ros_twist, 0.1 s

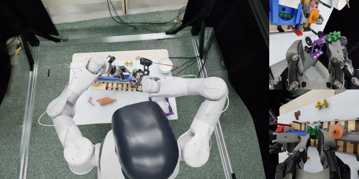R 504 -24 188, 71 32 -63, -6 -86 -50, 14. L 498 42 175, 3 -72 -70, 34 -65 68, 50. Camera 9 16 1235, 33 -2 -94, -5 -100 0

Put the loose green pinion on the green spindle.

right_twist: {linear: {x: 0.032, y: 0.004, z: 0.031}, angular: {x: -0.04, y: 0.05, z: -0.02}}
right_gripper: {position: 0.000}
left_twist: {linear: {x: -0.048, y: 0.006, z: -0.064}, angular: {x: -0.02, y: -0.06, z: -0.04}}
left_gripper: {position: 0.051}
